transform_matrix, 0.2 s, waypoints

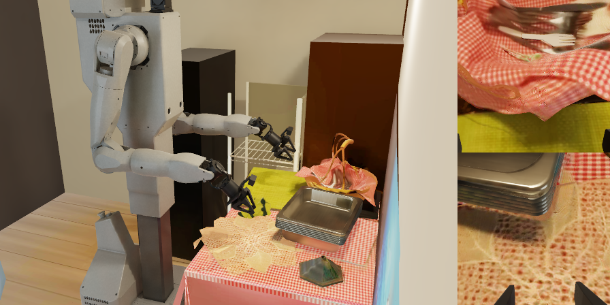R 537 -213 132, 71 12 -70, 8 -99 -8, 39. L 600 302 180, 79 9 -61, -1 -99 -15, 89. Base. Camera 894 -1649 900, -28 90 -34, 95 30 0
right matrix: 0.702 0.081 0.707 0.537 -0.003 -0.993 0.117 -0.213 0.712 -0.084 -0.697 0.132; gripper: 0.039
left matrix: 0.614 -0.008 0.789 0.600 -0.125 -0.988 0.087 0.302 0.779 -0.152 -0.608 0.180; gripper: 0.089
base: 0.000 0.000 0.000

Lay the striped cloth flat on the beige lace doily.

right matrix: 0.712 0.096 0.695 0.528 -0.027 -0.986 0.164 -0.196 0.701 -0.136 -0.700 0.128; gripper: 0.040
